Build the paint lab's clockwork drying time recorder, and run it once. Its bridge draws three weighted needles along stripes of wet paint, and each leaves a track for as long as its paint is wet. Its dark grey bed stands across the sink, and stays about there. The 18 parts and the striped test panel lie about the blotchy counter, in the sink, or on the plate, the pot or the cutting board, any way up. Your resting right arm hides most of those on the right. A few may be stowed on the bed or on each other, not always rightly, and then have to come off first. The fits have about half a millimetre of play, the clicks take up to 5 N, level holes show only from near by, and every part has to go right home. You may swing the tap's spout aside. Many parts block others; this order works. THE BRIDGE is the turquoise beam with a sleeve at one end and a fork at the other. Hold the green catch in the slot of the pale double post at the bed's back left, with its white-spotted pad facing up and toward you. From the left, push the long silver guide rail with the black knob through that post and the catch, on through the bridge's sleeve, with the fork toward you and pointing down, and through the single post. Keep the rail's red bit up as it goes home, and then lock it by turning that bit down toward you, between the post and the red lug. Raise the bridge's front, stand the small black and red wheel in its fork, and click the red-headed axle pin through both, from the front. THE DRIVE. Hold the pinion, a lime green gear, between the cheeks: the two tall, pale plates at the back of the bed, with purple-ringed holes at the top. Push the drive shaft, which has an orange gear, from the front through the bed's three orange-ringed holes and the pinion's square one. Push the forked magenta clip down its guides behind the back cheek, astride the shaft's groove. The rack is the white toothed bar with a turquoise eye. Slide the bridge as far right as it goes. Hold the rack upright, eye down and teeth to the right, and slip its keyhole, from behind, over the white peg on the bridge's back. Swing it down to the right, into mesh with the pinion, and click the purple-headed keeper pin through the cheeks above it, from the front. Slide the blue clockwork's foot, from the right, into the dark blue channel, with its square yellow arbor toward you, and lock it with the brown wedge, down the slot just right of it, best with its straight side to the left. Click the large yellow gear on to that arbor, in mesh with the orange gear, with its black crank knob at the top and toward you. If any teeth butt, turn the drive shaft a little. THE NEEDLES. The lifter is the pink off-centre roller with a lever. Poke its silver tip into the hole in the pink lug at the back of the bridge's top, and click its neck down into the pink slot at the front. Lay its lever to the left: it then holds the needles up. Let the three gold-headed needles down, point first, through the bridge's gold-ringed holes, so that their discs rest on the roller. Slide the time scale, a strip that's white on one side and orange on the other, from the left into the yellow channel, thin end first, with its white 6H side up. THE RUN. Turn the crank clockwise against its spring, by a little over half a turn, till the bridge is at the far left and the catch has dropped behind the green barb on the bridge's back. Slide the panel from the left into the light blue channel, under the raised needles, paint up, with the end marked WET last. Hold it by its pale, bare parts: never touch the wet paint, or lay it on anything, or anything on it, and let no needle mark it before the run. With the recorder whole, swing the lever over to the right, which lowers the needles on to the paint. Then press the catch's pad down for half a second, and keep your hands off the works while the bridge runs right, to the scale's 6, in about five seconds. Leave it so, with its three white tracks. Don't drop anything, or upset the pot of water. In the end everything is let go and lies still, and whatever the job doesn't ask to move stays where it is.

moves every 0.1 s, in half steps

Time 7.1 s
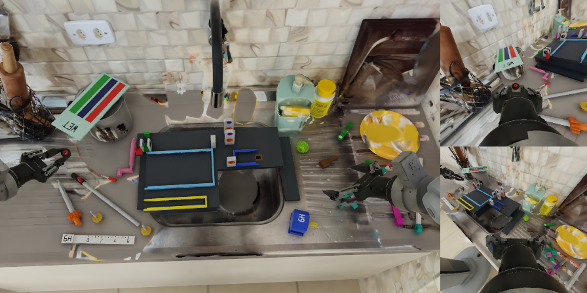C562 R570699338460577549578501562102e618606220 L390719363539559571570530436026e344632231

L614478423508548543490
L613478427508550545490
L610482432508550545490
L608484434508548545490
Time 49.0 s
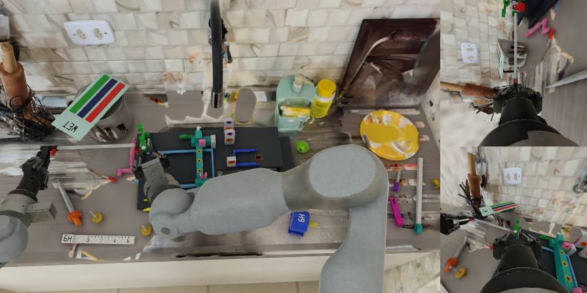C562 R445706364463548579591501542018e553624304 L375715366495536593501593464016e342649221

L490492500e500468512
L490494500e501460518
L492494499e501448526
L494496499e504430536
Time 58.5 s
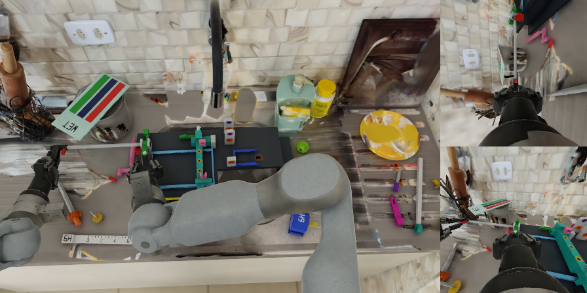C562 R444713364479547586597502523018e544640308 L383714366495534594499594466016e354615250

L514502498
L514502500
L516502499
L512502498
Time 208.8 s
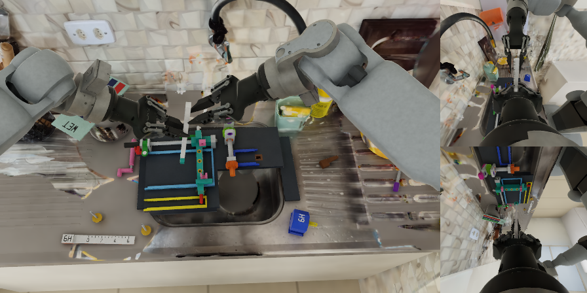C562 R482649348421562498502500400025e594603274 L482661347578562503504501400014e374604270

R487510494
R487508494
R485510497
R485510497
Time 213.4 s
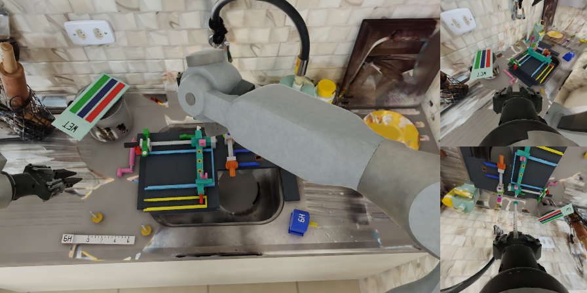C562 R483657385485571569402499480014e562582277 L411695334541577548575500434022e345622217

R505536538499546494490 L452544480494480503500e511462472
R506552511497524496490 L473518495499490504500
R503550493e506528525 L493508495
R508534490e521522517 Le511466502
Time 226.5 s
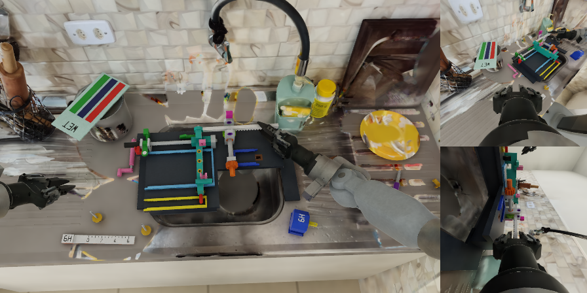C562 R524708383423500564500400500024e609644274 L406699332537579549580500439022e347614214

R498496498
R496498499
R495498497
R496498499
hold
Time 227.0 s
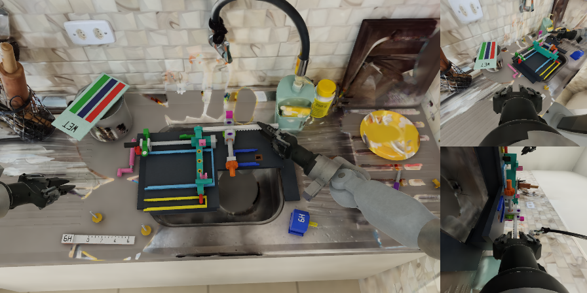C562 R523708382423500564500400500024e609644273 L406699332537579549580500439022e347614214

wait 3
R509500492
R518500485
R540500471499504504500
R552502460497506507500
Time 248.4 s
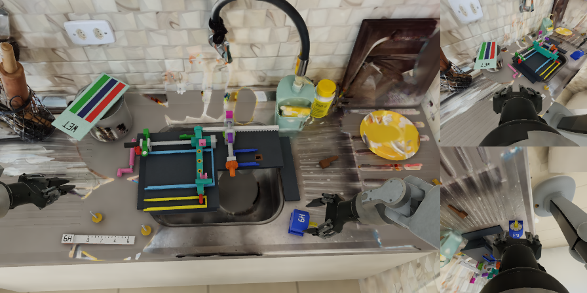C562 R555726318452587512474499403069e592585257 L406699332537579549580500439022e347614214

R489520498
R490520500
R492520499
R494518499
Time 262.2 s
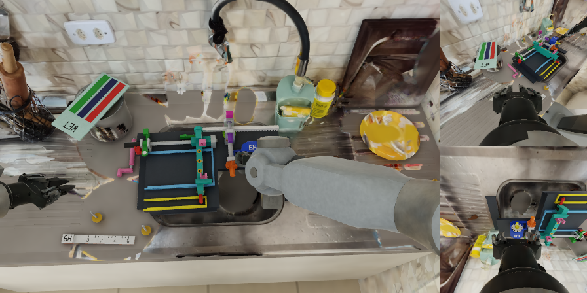C562 R525706354498586552400500497078e574580269 L406699332537579549580500439022e347614214

R584488414504512499500
R596494412506512499500
R604504411504512497500
R605506415504514499500
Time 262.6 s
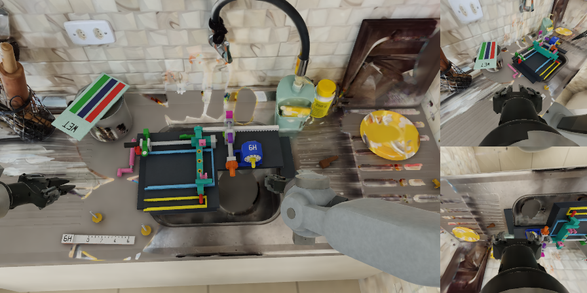C562 R544705338504583555400501505078e587578252 L406699332537579549580500439022e347614214

R610510420504514499500
R610516424504514499500
R614518431504516501500
R616522435504516501500
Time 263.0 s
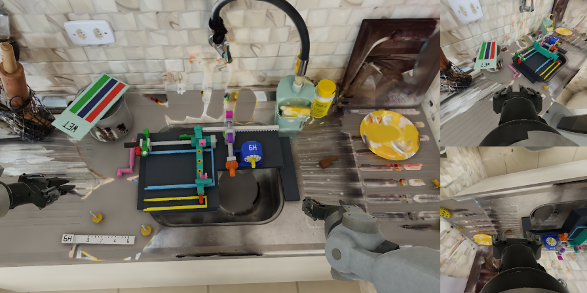C562 R567707324509581558401502514078e597580233 L406699332537579549580500439022e347614214

R622524442504516499500
R622526444504516499500
R625526450506516499500
R630526453504516499500
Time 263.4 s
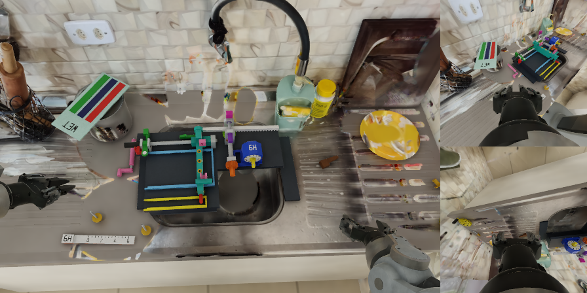C562 R590713314514579560403501522078e598580220 L406699332537579549580500439022e347614214

R635526460504516497500
R640526467505518495500
R639528471506518497500
R638530476506516499500
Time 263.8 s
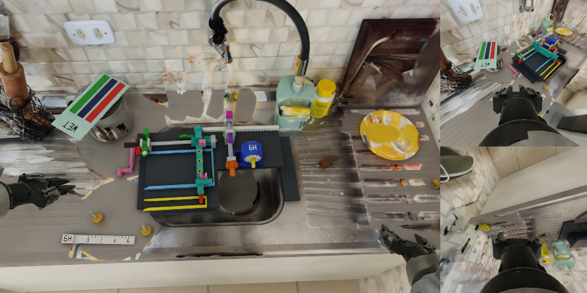C562 R616718308521576562405500532078e600581219 L406699332537579549580500439022e347614214

R643530481506516497500
R642530487505516495500
R639528496506516497500
R638524502506516497500
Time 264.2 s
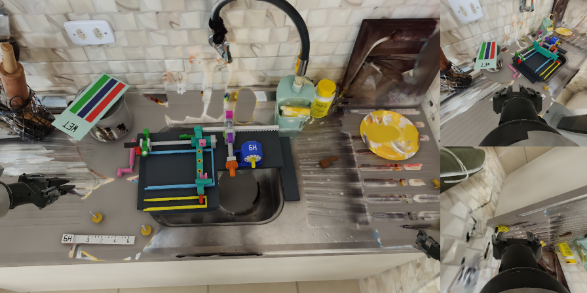C562 R642724307529573562409500542078e606588221 L406699332537579549580500439022e347614214

R611516505504512497500
R580512504502508498500
R543506501
R516502499
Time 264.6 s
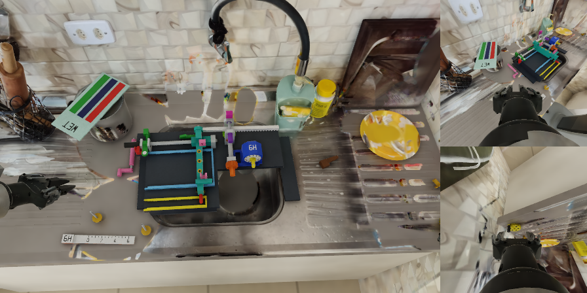C562 R655726308532571562411500546078e610593222 L406699332537579549580500439022e347614214

R504500497
R504500497
R504500497
R504500497
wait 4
R506510509
R511520518
R513532530500502500500
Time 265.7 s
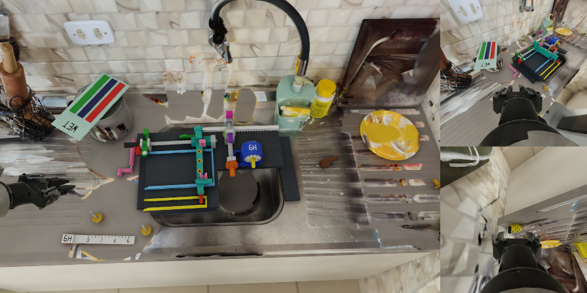C562 R658729310533572561412501547078e612596223 L406699332537579549580500439022e347614214

R516532532
R511530530500502500500
R509516519
R505514517
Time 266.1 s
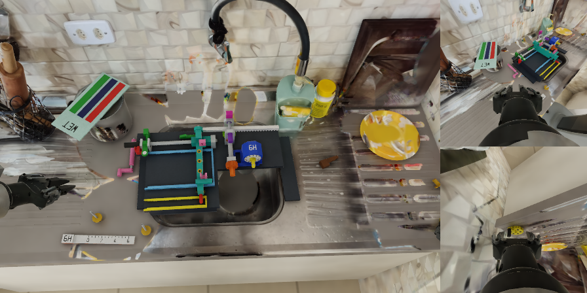C562 R660734314534572560412501548078e616602225 L406699332537579549580500439022e347614214

R507514517
R505514515
R504510513
R502508512
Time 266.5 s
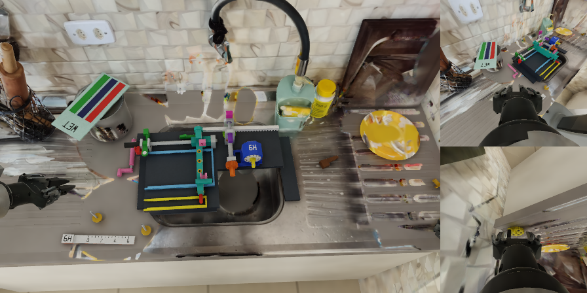C562 R661736316534572560412501548078e617605226 L406699332537579549580500439022e347614214

R502510512
R502510514
R504510511
R501506508
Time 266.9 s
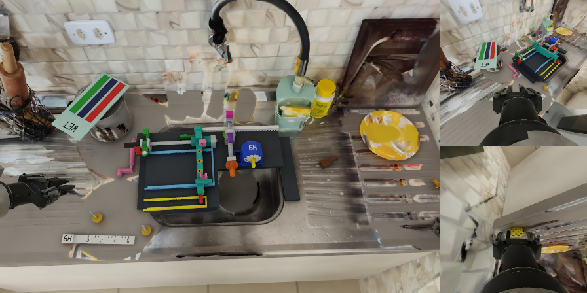C562 R662738318534572561412501548078e618608226 L406699332537579549580500439022e347614214

R501502504
hold
hold
R496500503
R496500503
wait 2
R498500500500500502460
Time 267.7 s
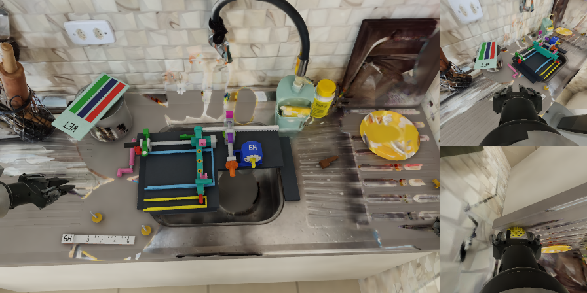C562 R662738319534572561412501548073e619608226 L406699332537579549580500439022e347614214

R498500500498500502460
R502502498498500500460
R503502495498500498460
R503504495500500500460
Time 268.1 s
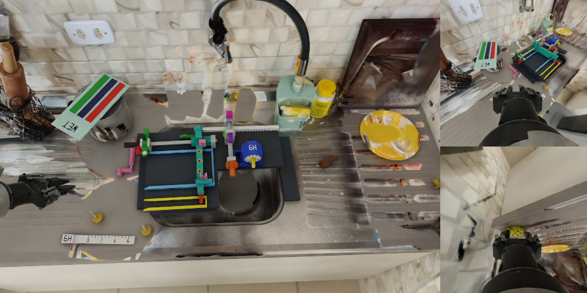C562 R662738319533572561412500547063e619608226 L406699332537579549580500439022e347614214

R503504495500500500460
R501504496
R501502496
R501502496
R499502496
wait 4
R500488498
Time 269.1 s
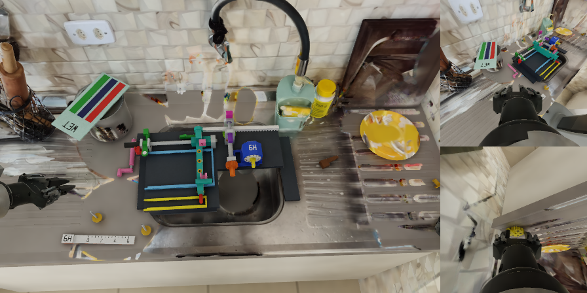C562 R662738319533572561412500548063e618607226 L406699332537579549580500439022e347614214

R500472498
R487450504501494494490
R473430517504488487490
R435446524503470473490
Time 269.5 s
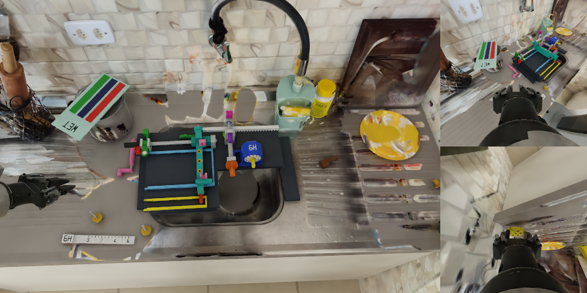C562 R659729319535570563409508542063e614600228 L406699332537579549580500439022e347614214

R406466529503456459490
R380488523503452457490
R379488525503452457490
R378490523503452459490e503512526
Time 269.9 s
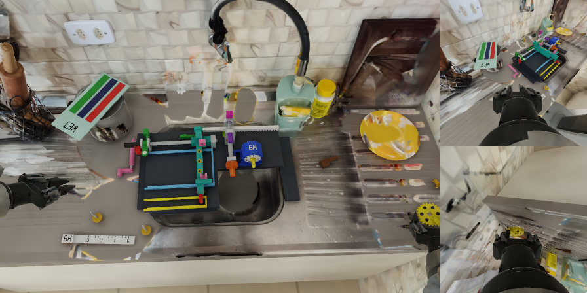C562 R639725324533557576409539510063e611598237 L406699332537579549580500439022e347614214

R379488527503450457490e512522510
R381488527505452459490
R383486527503452459490
R384490522503454459490
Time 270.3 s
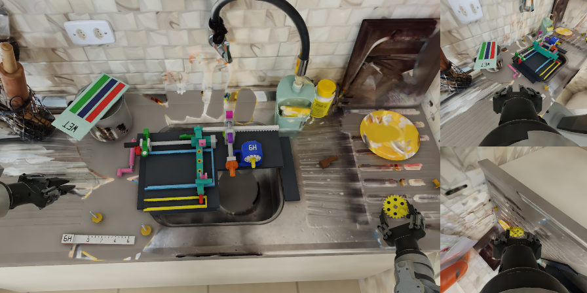C562 R616722329521546586429568481063e612602242 L406699332537579549580500439022e347614214

R383486525503452457490e501518528
R383488525503452457490
R383484527505452457490
R383486527503452457490
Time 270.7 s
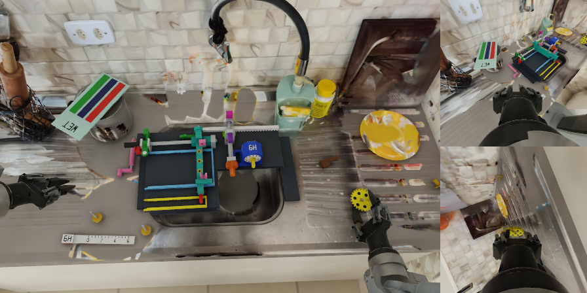C562 R593720333504541591466586463063e611604249 L406699332537579549580500439022e347614214

R385484526503450457490
R383484527504450455490
R384484524504452455490
R379484525502450455490
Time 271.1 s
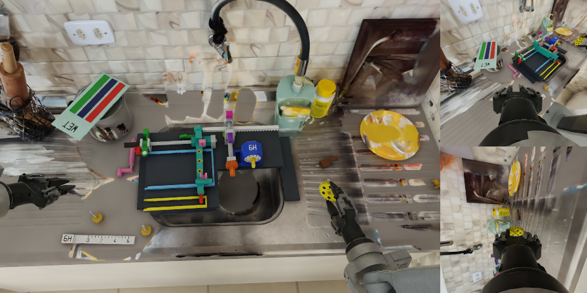C562 R571717338486541590510591460063e602601262 L406699332537579549580500439022e347614214

R381486525502450455490e389452595
R381484525504448455490e361448598
R378488521502448453490
R380488521502450453490
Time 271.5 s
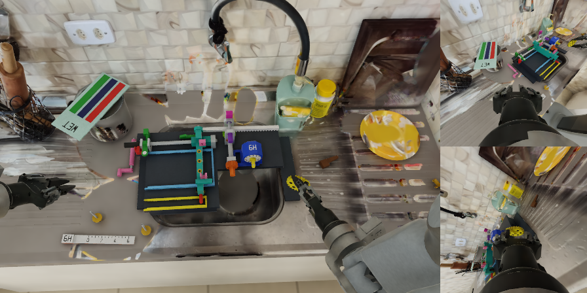C562 R548715343470547583552581473063e576591278 L406699332537579549580500439022e347614214

R378484521502448455490e324448541
R382482523504450455490e321450521
R386484524504450455490
R414484517504462467490
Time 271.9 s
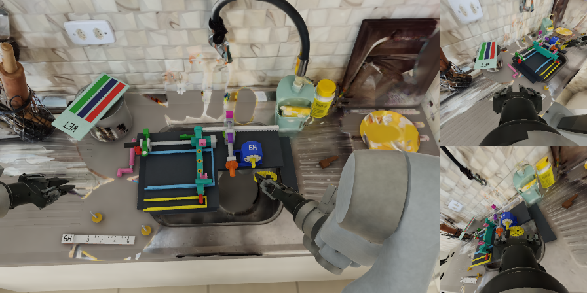C562 R526714346461557572580560496063e547582282 L406699332537579549580500439022e347614214

R442486516504476479490
R471494507500490490490e481488487
R485494505e505492491
R492492503
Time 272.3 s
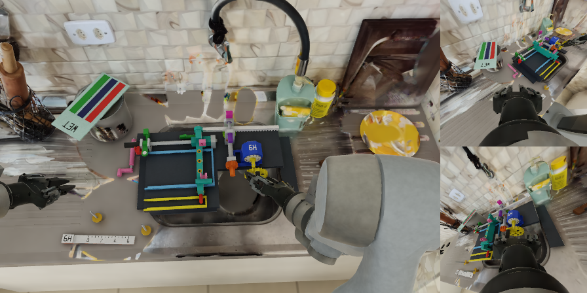C562 R522713348460560569584554502063e540580280 L406699332537579549580500439022e347614214

R492494501
R492496501
R494498501
hold
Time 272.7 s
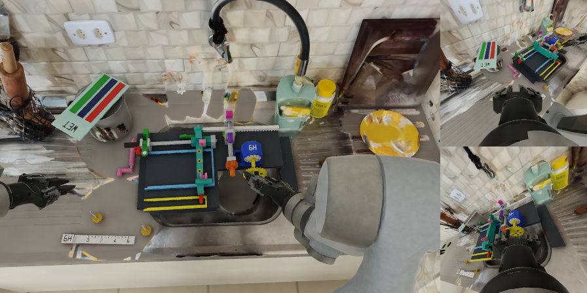C562 R521712348459560569584554503063e540580280 L406699332537579549580500439022e347614214

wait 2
R499498504500498502490
R497498509501496504490
R502498512
R504502510499498504490
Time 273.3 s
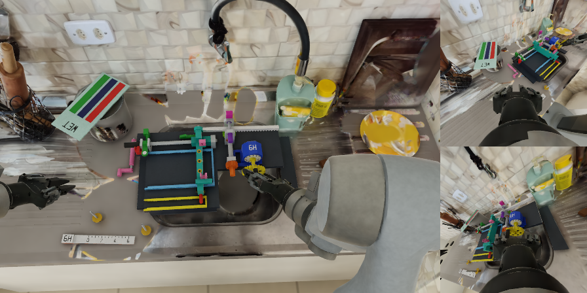C562 R520712349456559568583556505063e541580280 L406699332537579549580500439022e347614214

R503502506e517504503
R507502503
R504502499
hold
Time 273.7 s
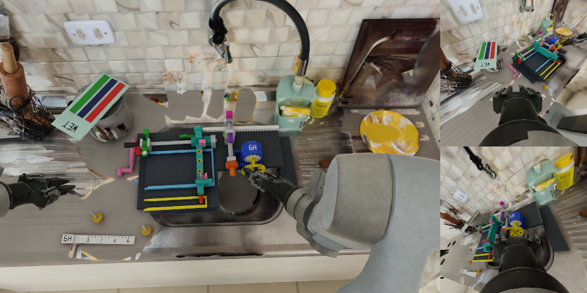C562 R520712350456558568582557505063e542581280 L406699332537579549580500439022e347614214

hold
R504504499
R504504499
hold
hold
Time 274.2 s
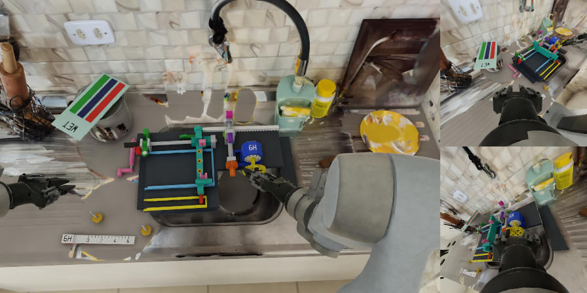C562 R521712350456558568582557505063e543581281 L406699332537579549580500439022e347614214

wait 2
R498500502
R499500506
R499500506
R497500507
R497500509
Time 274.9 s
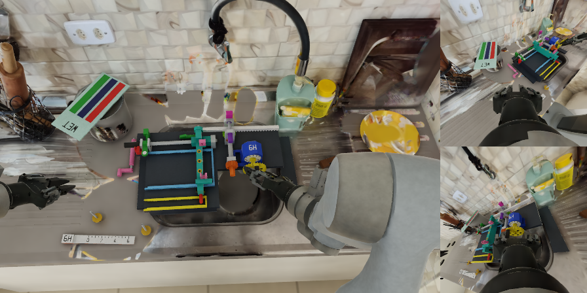C562 R521712351456558568582557505063e543581281 L406699332537579549580500439022e347614214

R498500511
R498500513
R498500514
R497500515
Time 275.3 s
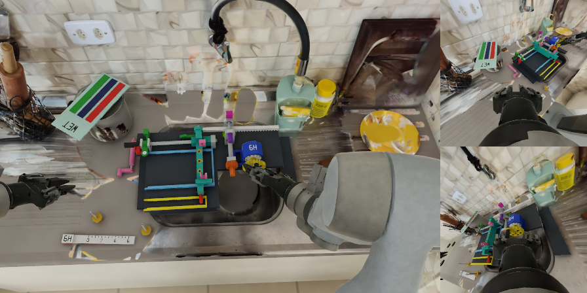C562 R521712353455558568582557505063e543582281 L406699332537579549580500439022e347614214

R497500515
R498500513
R498500513
R498498511
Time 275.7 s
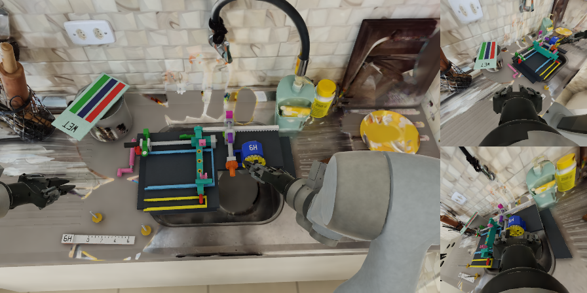C562 R521712356456558568582557505063e543582282 L406699332537579549580500439022e347614214

R498498511
R497498509
R498498511
R498498511
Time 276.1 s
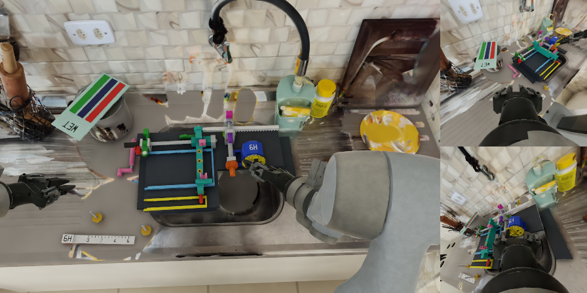C562 R520712356455559568582557505063e543582282 L406699332537579549580500439022e347614214

R500500500
hold
hold
hold
